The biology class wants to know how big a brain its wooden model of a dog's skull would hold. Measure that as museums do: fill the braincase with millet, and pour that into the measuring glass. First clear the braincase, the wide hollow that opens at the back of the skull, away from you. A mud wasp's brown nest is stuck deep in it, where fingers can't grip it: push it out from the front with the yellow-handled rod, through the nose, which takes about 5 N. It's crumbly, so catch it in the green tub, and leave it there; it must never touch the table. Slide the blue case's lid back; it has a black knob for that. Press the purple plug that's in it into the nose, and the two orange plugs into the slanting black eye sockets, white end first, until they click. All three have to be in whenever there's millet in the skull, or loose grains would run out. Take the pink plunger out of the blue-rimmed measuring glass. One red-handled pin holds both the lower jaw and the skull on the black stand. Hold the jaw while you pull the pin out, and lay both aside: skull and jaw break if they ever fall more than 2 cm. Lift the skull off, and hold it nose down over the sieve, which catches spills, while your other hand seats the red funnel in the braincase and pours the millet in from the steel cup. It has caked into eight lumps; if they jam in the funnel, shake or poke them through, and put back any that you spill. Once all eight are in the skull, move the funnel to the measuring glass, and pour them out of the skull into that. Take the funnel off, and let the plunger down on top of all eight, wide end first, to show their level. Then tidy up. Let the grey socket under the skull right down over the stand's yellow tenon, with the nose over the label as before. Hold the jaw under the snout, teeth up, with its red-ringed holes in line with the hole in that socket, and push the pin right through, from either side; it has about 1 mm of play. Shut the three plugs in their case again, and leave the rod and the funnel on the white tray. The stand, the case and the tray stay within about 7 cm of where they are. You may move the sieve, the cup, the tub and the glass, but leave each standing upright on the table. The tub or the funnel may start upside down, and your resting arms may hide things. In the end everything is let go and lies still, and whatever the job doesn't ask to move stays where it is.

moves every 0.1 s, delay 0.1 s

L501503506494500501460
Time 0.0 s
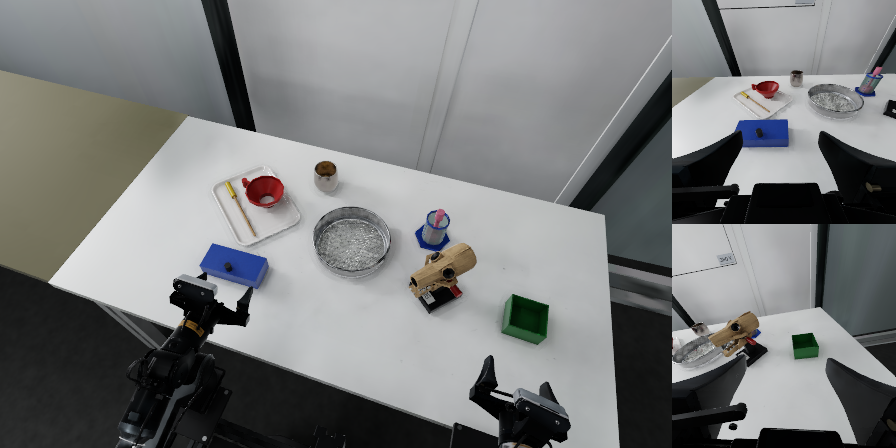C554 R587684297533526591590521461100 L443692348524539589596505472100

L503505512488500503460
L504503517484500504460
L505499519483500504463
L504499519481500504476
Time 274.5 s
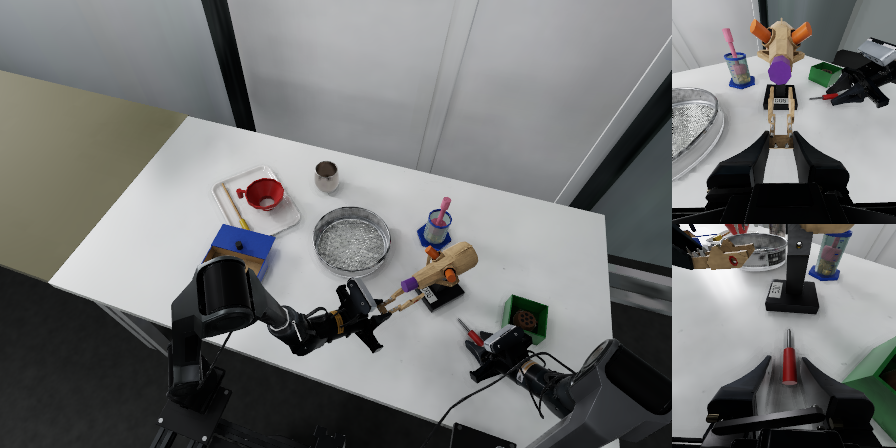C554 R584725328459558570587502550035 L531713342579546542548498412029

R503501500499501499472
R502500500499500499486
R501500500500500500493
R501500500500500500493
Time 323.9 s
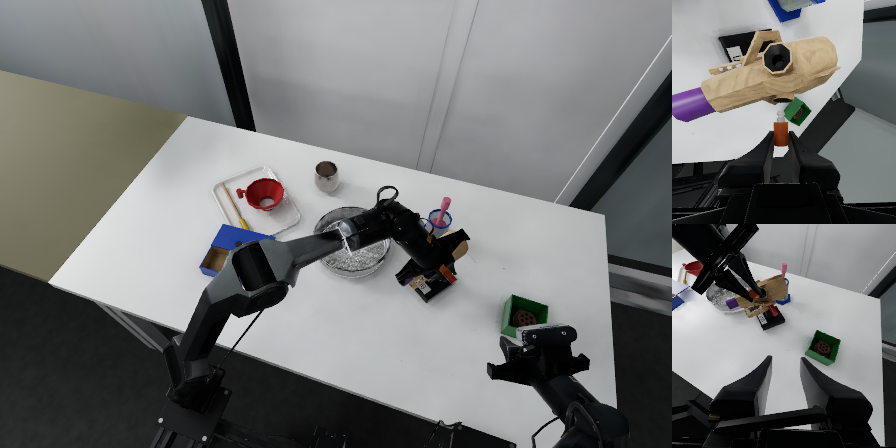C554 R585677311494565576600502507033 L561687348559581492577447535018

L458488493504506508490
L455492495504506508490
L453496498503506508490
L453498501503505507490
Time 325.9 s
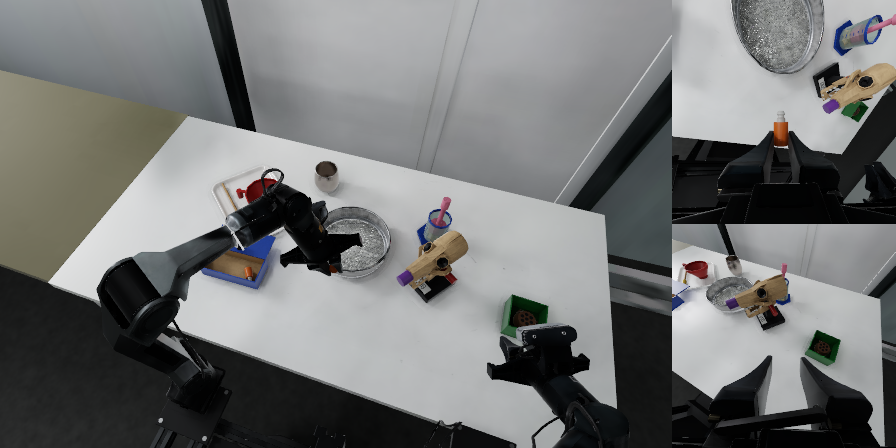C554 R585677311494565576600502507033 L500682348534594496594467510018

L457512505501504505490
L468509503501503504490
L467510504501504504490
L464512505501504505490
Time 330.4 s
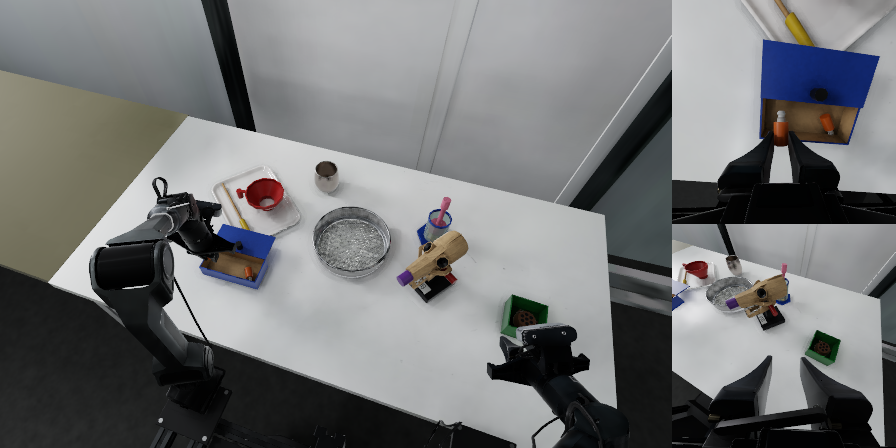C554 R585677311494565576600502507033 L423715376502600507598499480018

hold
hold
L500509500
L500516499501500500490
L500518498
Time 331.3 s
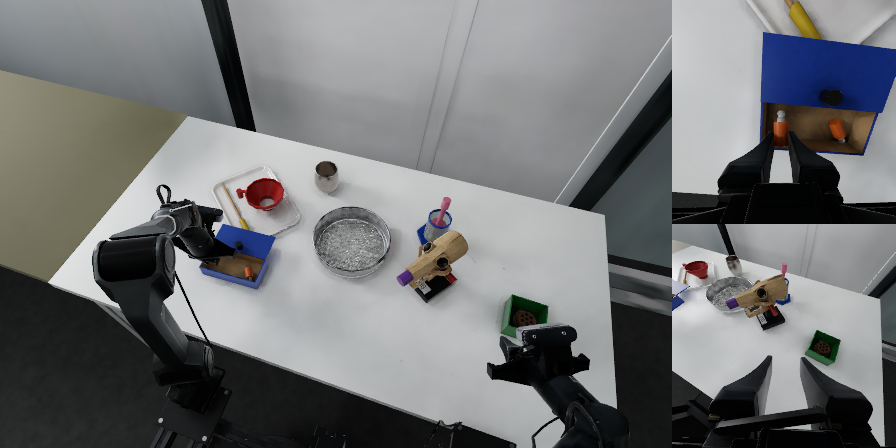C554 R585677311494565576600502507033 L422721377501600508598501479018

L502512496
L502510496
L502509496500499499490
L502509496
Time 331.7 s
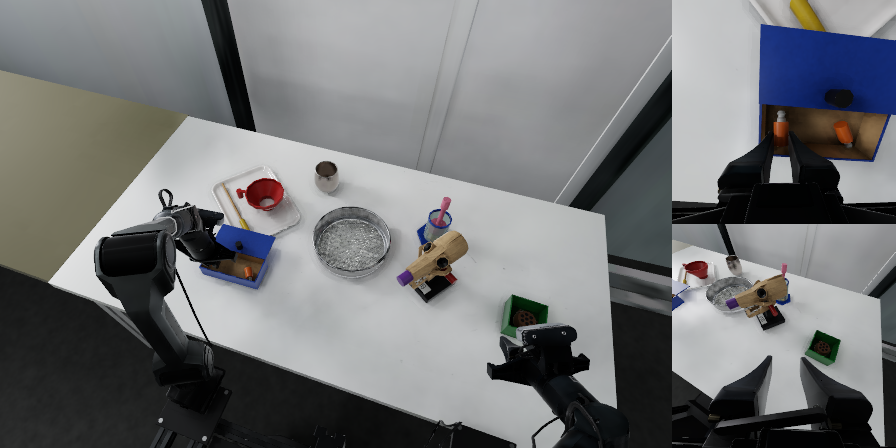C554 R585677311494565576600502507033 L422724377501600509598501478018

L503507496
L503505496
L503503496499499498514
L503503495499499498510
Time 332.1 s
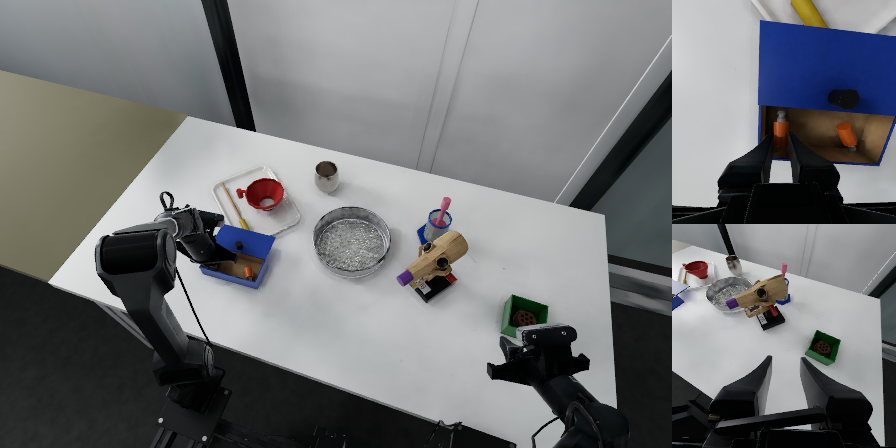C554 R585677311494565576600502507033 L422725377501600510598501478019

L503503495499499499505
L502503495
L502502497
L502501498
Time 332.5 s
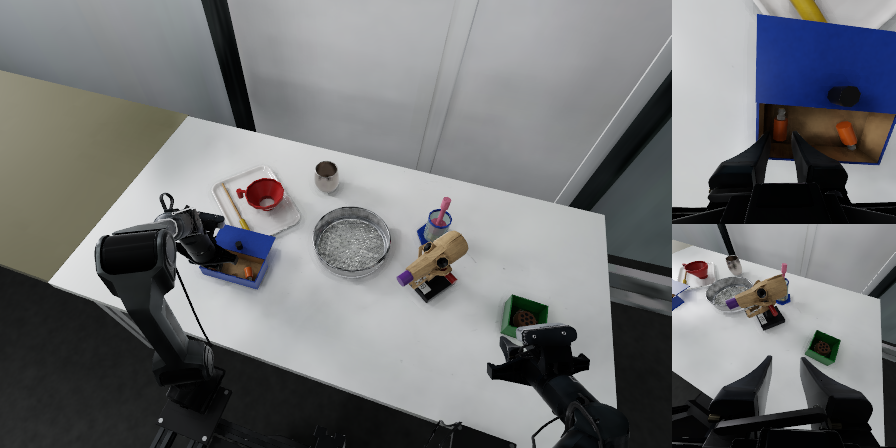C554 R585677311494565576600502507033 L422726376502600509598500478027

hold
hold
hold
hold
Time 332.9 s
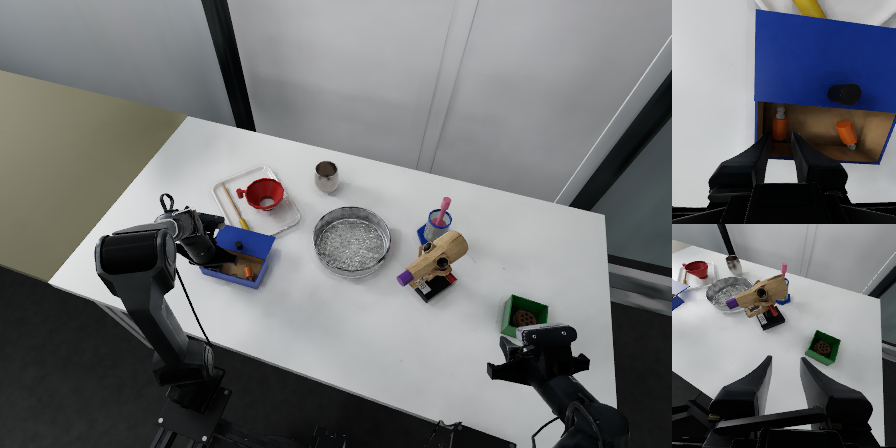C554 R585677311494565576600502507033 L423726376502600509598500479027

L500487500
L500475500
L503462500
L506454499500502499500
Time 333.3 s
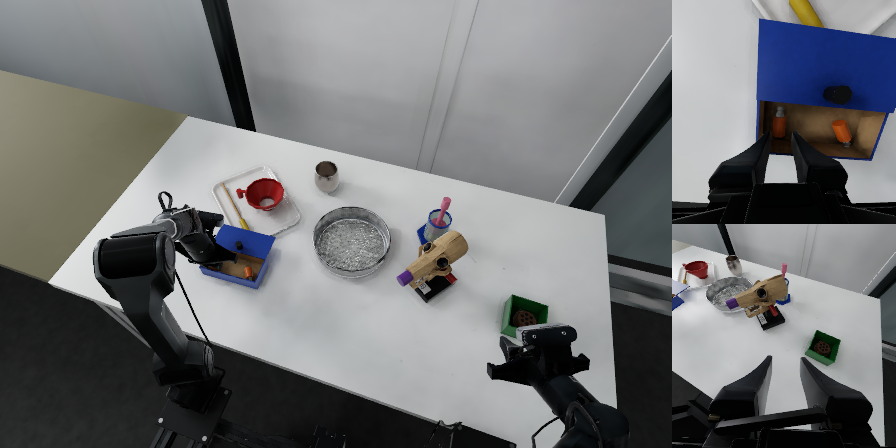C554 R585677311494565576600502507033 L423722376503600510598499480027

L519464495501505498517
L532476491501508497517
L540486489501509496508
L529492491501505497500
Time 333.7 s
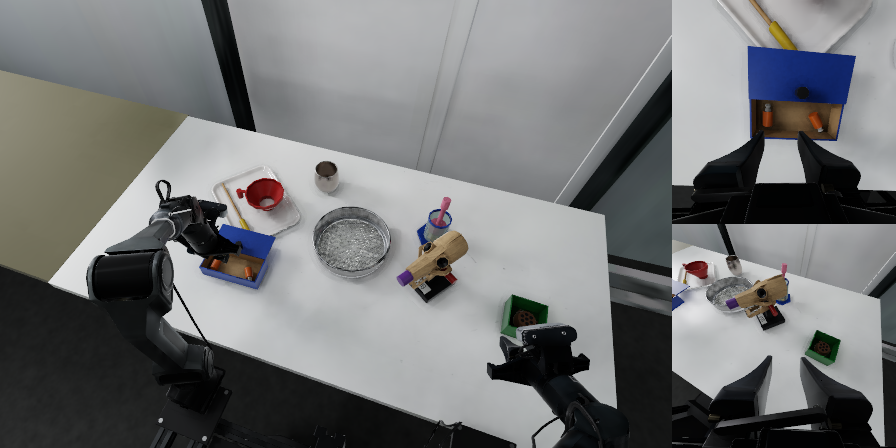C554 R585677311494565576600502507033 L430712375505599511597498475043

L530493490501505496500
L534492489501506496500
L542491488501508495500
L530493490500506496500
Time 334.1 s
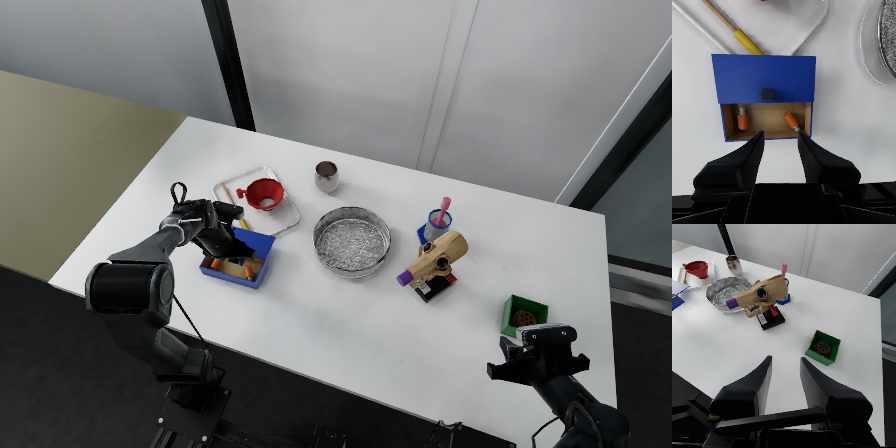C554 R585677311494565576600502507033 L441710372510599512595494468043

L530493490501506496500
L534493489501507496500
L541492487501508495500
L530493491501505496500
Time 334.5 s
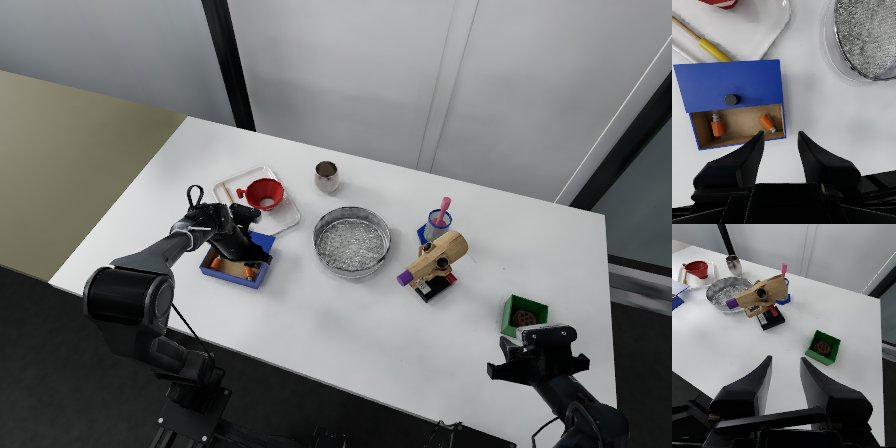C554 R585677311494565576600502507033 L452708369516598512591490460043

L530493492502505496500
L534492491502506496500
L541491490503508495500
L530492494503505496500
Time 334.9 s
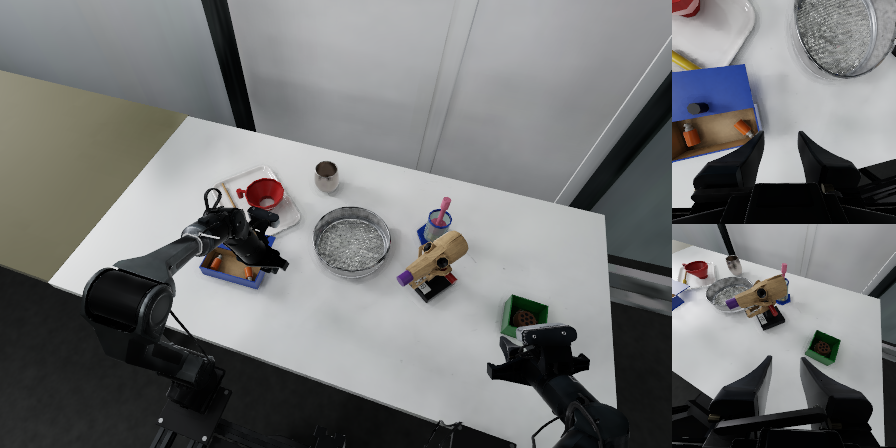C554 R585677311494565576600502507033 L463707365521597511588487454043

L531490496504505496500
L536489495504506495500
L543487494504508494500
L532488498504506495500
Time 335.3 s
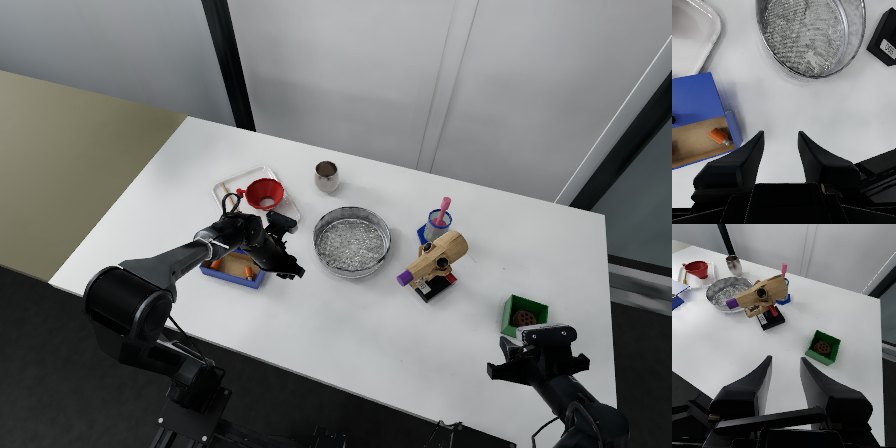C554 R585677311494565576600502507033 L474706361525596511584484448043

L532489498504505495500
L536489497504506495500
L544489495504507495500
L533491497503505496500
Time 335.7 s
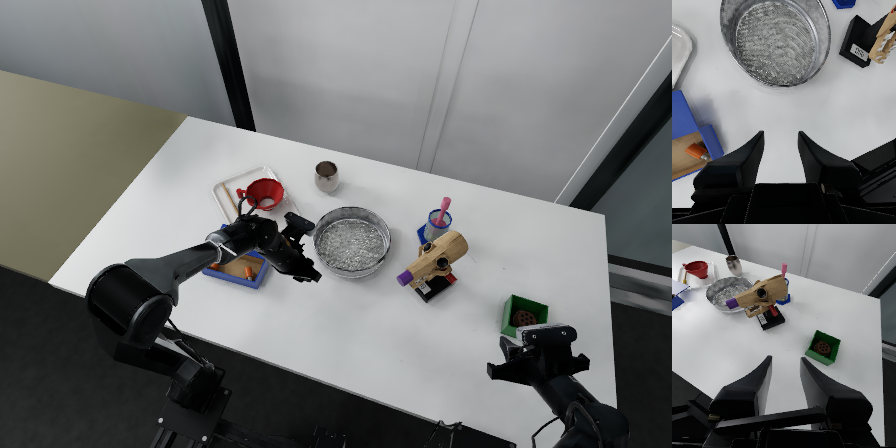C554 R585677311494565576600502507033 L485704359531594512579482441043

L533491497503505496500
L536491496503507495500
L543489494503508494500
L533491497503506495500
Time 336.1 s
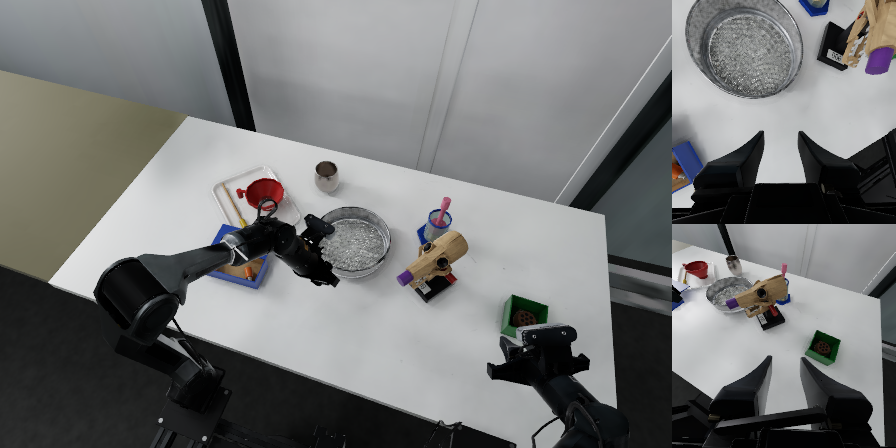C554 R585677311494565576600502507033 L496702356535593511574480435043

L533490496503505495500
L537490495503506495500
L544489493503507494500
L533490496503506495500
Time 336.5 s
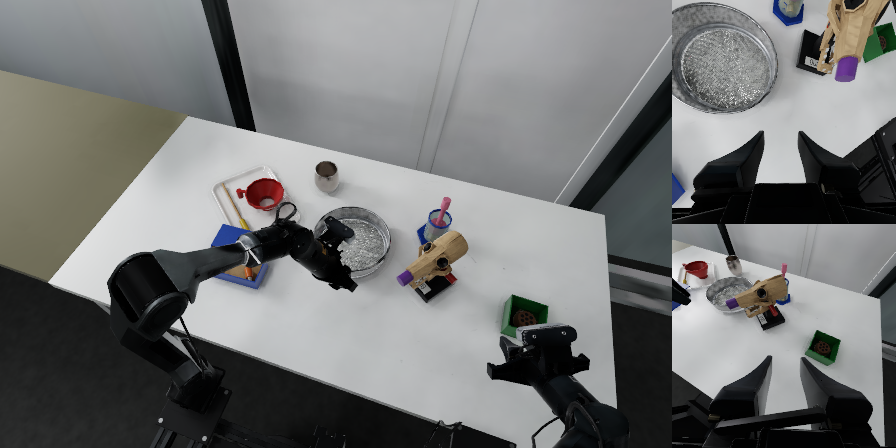C554 R585677311494565576600502507033 L507700353540591510568478430043

L534490496503506495500
L535490496503506495500
L537489495503506495500
L532490496503505495500
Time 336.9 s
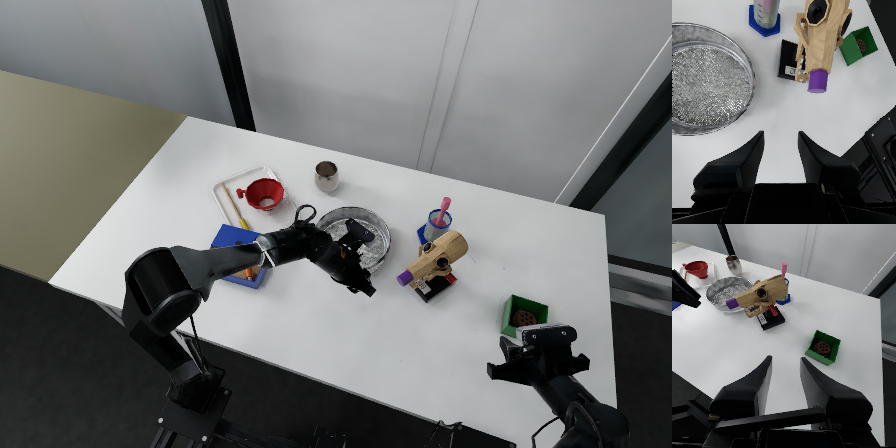C554 R585677311494565576600502507033 L518699351545589509562476425043

L522492498502503496500
L519492499502503497500
L518492499502503497500
L518492499502503497500
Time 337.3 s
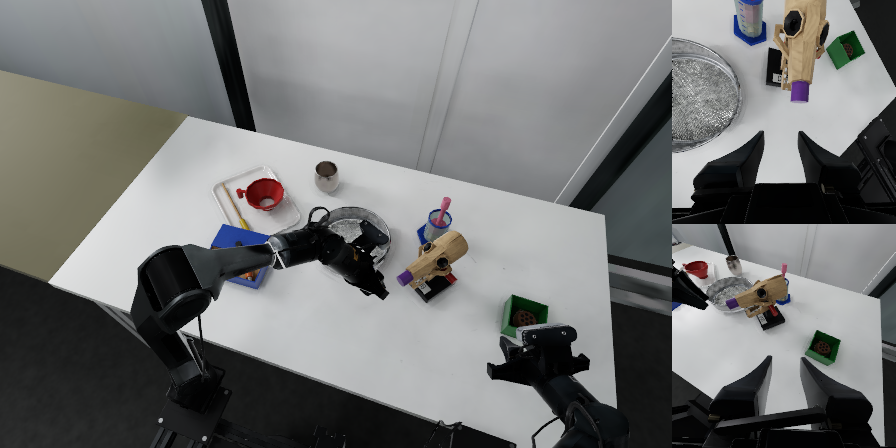C554 R585677311494565576600502507033 L525698349547588508558476422043

L515493499502503497500
L514493500502502497500
L513493500502502497500
L514493500502502497500
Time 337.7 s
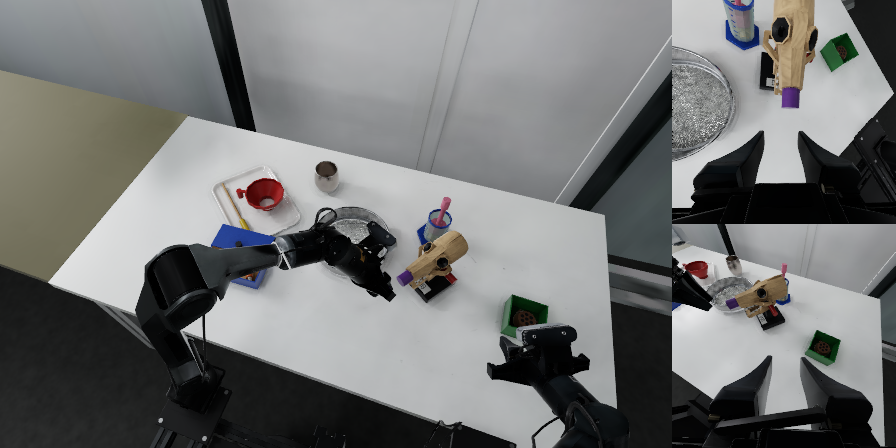C554 R585677311494565576600502507033 L528697348549587507556475421043

L514493500502502498500
L511493500502502498500
L508494501502501498500
L505495502
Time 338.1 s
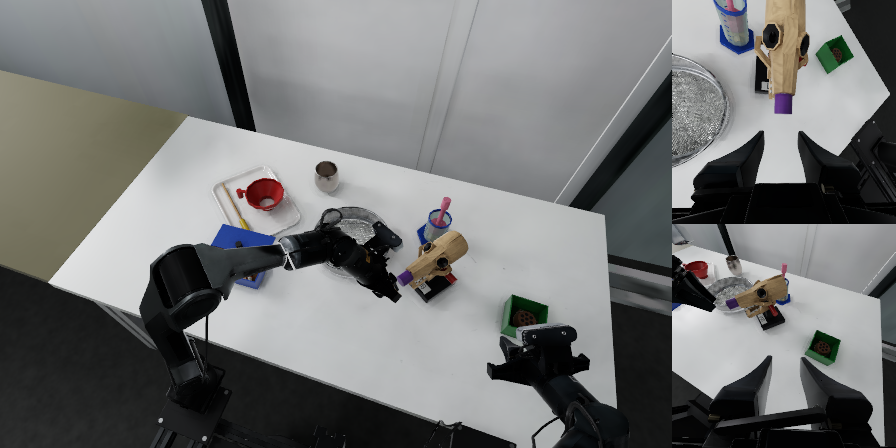C554 R585677311494565576600502507033 L531697348550586507555475420043

L504495502
L504495502
L504495502
L503496502
L502497502
L501498502
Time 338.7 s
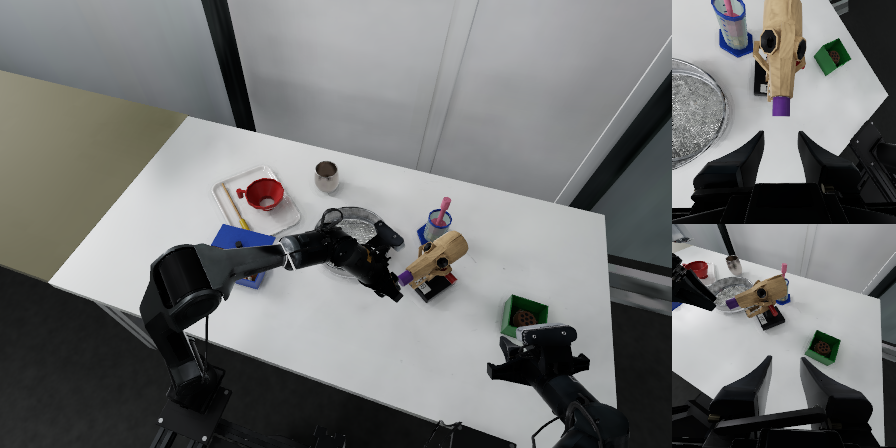C554 R585677311494565576600502507033 L532696348551586507554475420043

hold
hold
hold
hold
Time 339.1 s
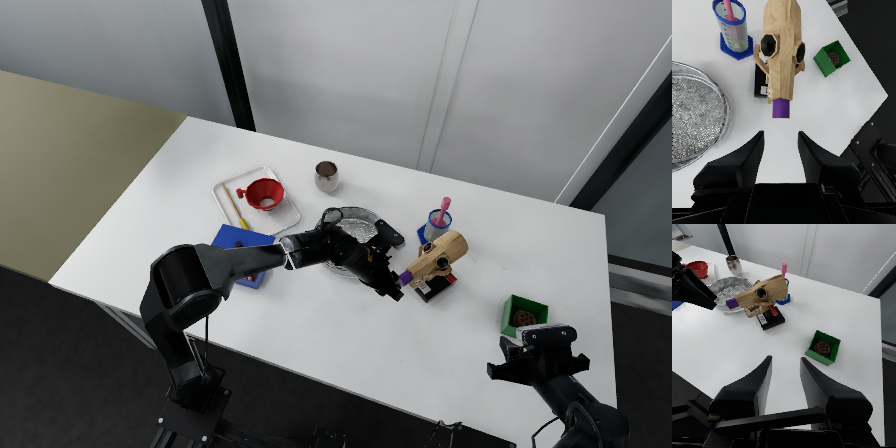C554 R585677311494565576600502507033 L533695348551585508554475420043

L506505503500501501500
L512509505
L513510506501501502500
L512509505
L510506505
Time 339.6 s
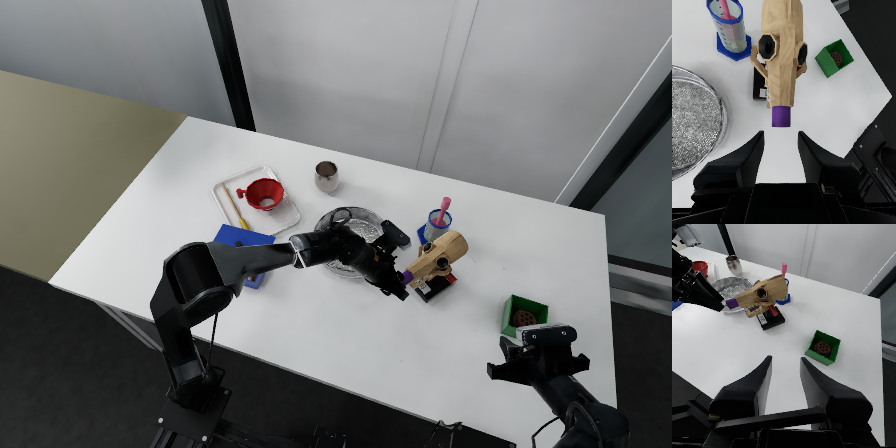C554 R585677311494565576600502507033 L536698350550586508554476419043

L509504504
L508503504
L508503503
L506503502
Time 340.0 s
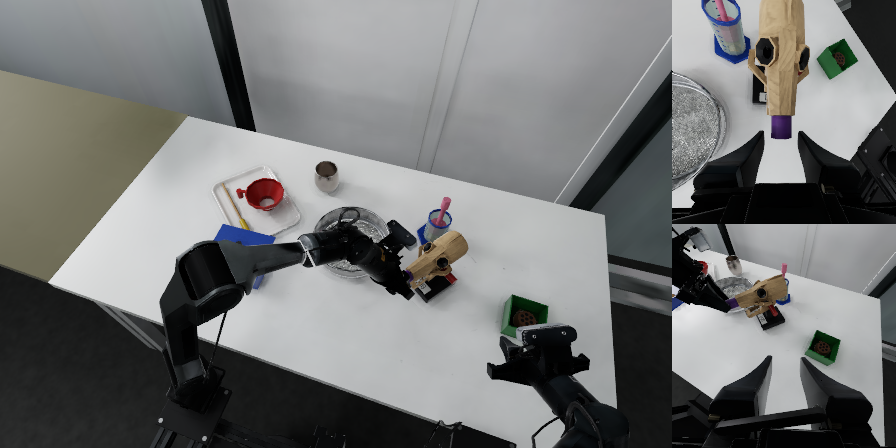C554 R585677311494565576600502507033 L539700351550586508554477419043

L505502502
L506502503
L505501502
L502500501
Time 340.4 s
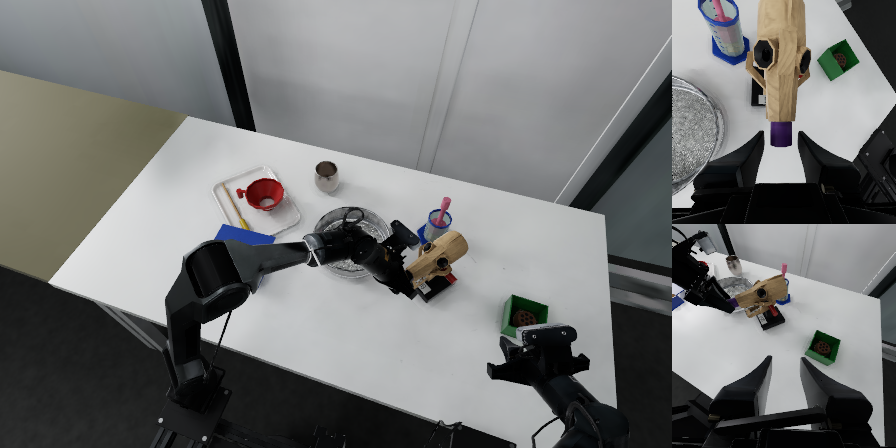C554 R585677311494565576600502507033 L541701352549587508554477419043

hold
hold
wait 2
L501499501500500499471
L500499500500500500471
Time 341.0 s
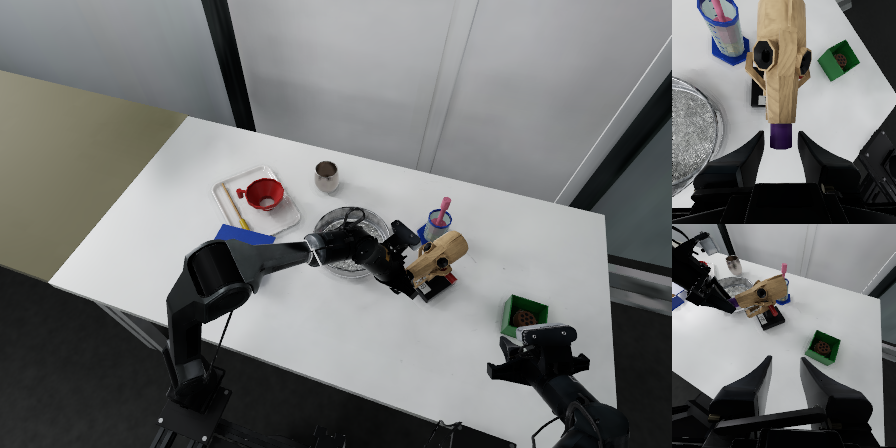C554 R585677311494565576600502507033 L541701352550587508554477419036

L500499500500500500484
L500499500500500500489
L500500500500500500489
L500500500500500500489
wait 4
L497500498
L494500496
L490501494
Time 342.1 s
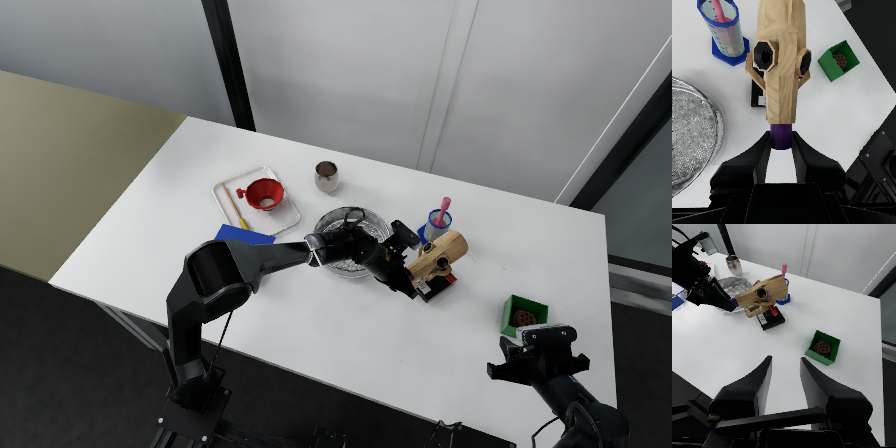C554 R585677311494565576600502507033 L541701352550586508554477419026

L488502492
L488502491
L490502492
L491501492
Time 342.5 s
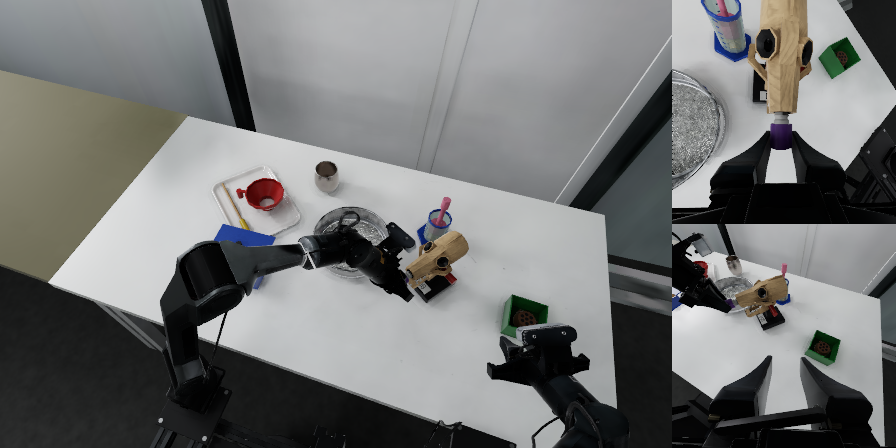C554 R585677311494565576600502507033 L538702351549587509554477419026

L492499492
L492499492
L493499493
L496499495
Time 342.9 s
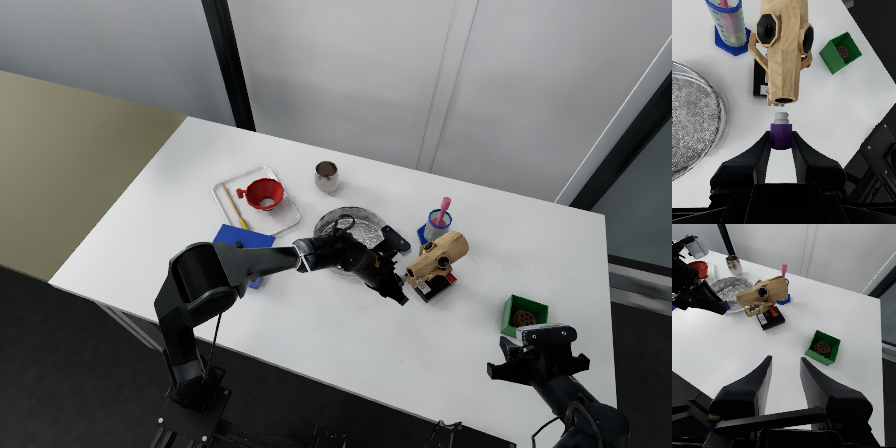C554 R585677311494565576600502507033 L535702349549587509554478419026

L498499496
L499499497
L499499497
L499499497
L499499497
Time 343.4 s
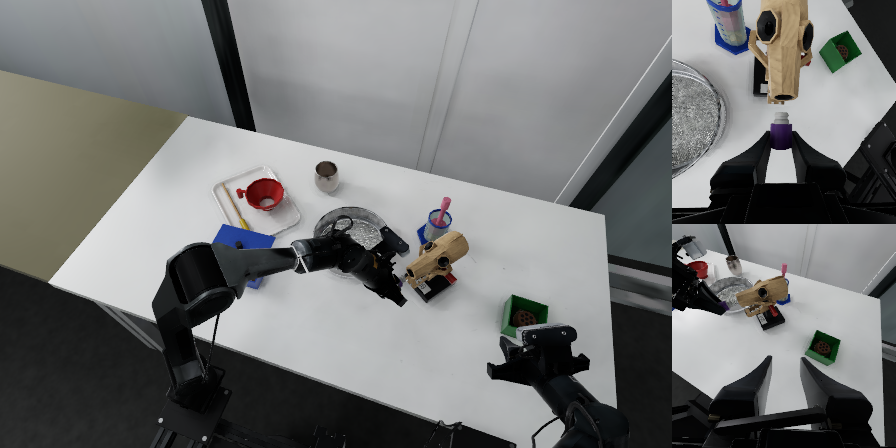C554 R585677311494565576600502507033 L535702349549587509554477419026

L499499497
hold
hold
hold
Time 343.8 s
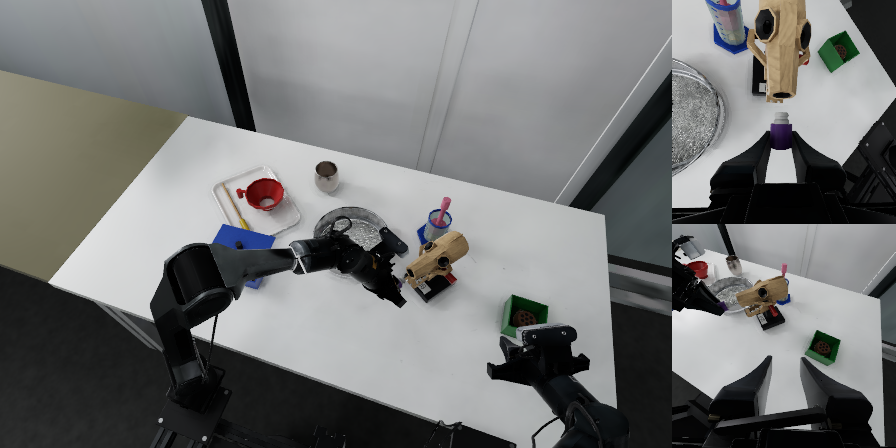C554 R585677311494565576600502507033 L534702348550586508554477419026

hold
L485500501499498501490
L470499501498496503490
L473499501499496503490
L469500503498495504490
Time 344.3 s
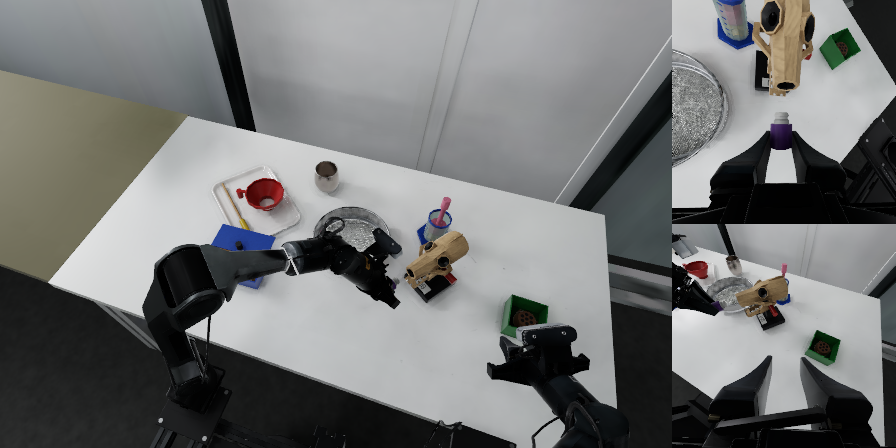C554 R585677311494565576600502507033 L530701347549587509555477420026

L462501502498495505490
L454502502497494506490
L466503502498495505490
L466503501498495505490
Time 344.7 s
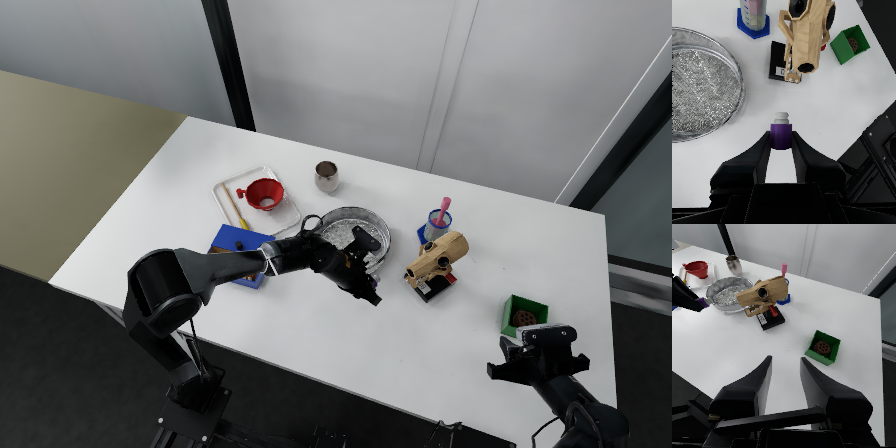C554 R585677311494565576600502507033 L519700348546588510560477424026

L461503502497494506490
L453503502497493507490
L465503501497495506490
L465504501497495506490
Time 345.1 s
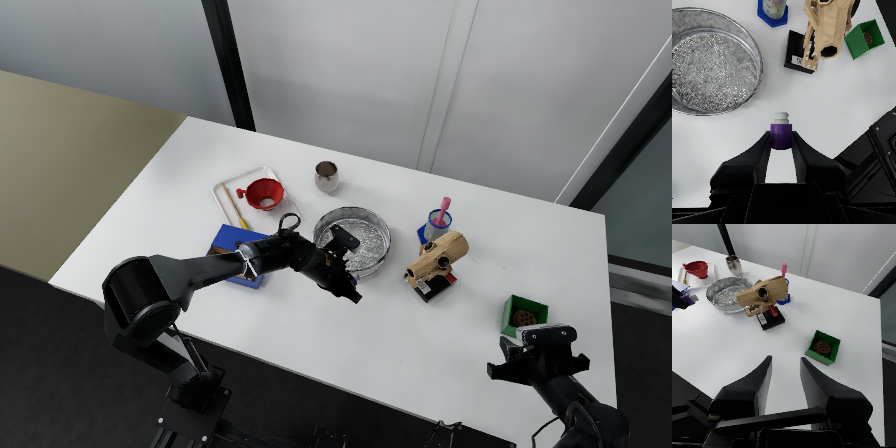C554 R585677311494565576600502507033 L508700348542590511565478427026

L461505502497494507490
L453506502496492508490
L465505501497495506490
L465505501497494506490
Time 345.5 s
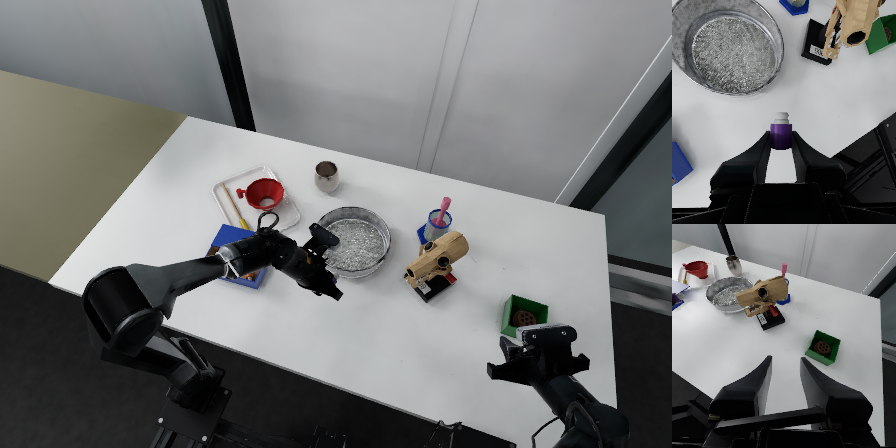C554 R585677311494565576600502507033 L496700349537592512571480433026

L461506503497493507490
L453507504496492508490
L464507502496495507490
L465507503496495507490
